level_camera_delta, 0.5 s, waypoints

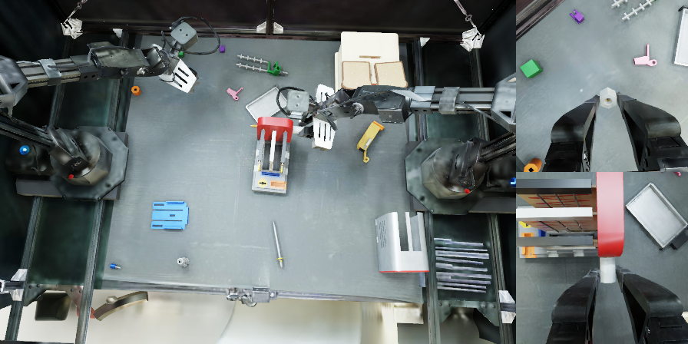R 103 931 362, -50 87 5, 10 0 99, 17. L -183 944 520, 38 86 34, 74 -6 -67, 18. Camera 1035, -1 97 26, 100 1 0

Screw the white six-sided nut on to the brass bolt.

R500500500500500500483 L532474474488472436482
